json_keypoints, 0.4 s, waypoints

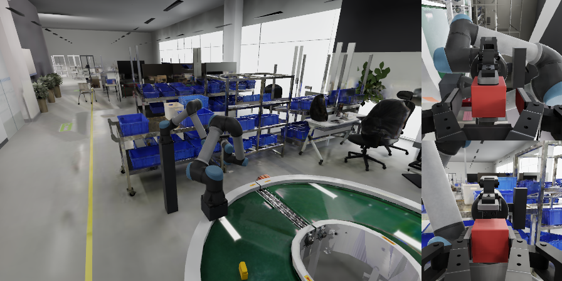R 372 5 342, 20 98 0, 98 -20 0, 33. L 372 19 342, -19 -98 0, 0 0 100, 61. Camera -584 -1697 1084, 42 83 -37, 89 -45 0
{"right": {"points": [347.9, -112.3, 341.8, 345.6, 10.5, 342.1, 397.7, 0.1, 342.1]}, "left": {"points": [395.6, 136.3, 342.8, 372.4, 18.4, 383.0, 372.1, 18.7, 302.0]}}

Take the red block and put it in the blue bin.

{"right": {"points": [347.9, -112.2, 341.6, 361.7, 7.5, 341.9, 381.3, 3.5, 341.9]}, "left": {"points": [395.1, 129.1, 342.8, 372.1, 11.2, 382.9, 372.0, 11.5, 301.9]}}
